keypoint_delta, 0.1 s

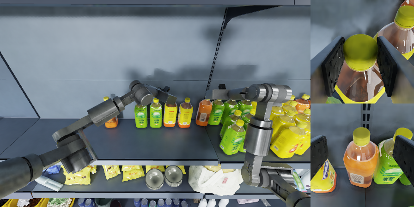R 332 382 652, 0 53 85, 100 0 0, 65. L 103 430 703, 59 54 60, 71 0 -70, 30. Base. Head 0 34. Camera 653, 0 56 83, 100 0 0

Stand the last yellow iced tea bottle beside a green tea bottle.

R500500500496500500505500500 L500512507480500520524500478 B500500500 E500499
